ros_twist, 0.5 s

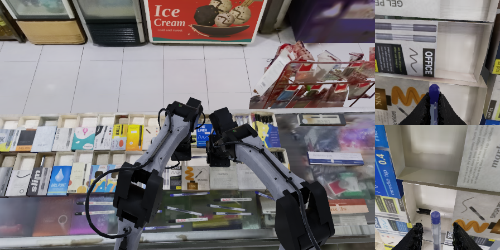R 374 -51 94, 17 25 -95, -99 1 -17, 29. L 377 53 83, -11 6 -99, 99 1 -11, 8. Camera 40 48 934, 48 -3 -88, -4 -100 1

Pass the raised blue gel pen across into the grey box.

right_twist: {linear: {x: -0.038, y: -0.121, z: 0.027}, angular: {x: 0.00, y: 0.02, z: -0.08}}
right_gripper: {position: 0.030}
left_twist: {linear: {x: 0.004, y: 0.065, z: 0.004}, angular: {x: 0.05, y: 0.00, z: -0.12}}
left_gripper: {position: 0.000}
